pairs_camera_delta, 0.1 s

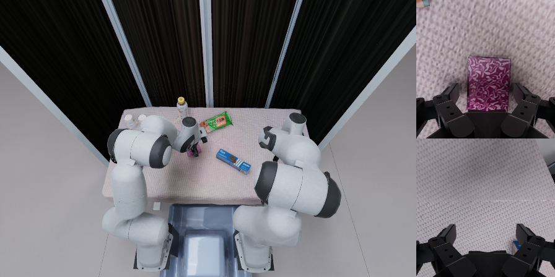R 379 85 1228, 2 52 85, -53 73 -44, 85. L -93 69 1409, 0 46 89, 37 82 -43, 77. Camera 1256, -2 -51 -86

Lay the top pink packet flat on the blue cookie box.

R: position x=-1 y=+2 z=+0 rotation rx=-0.1 ry=+0.0 rz=+0.2 grip=+1 | L: position x=-1 y=-1 z=-4 rotation rx=+0.1 ry=-0.1 rz=+0.0
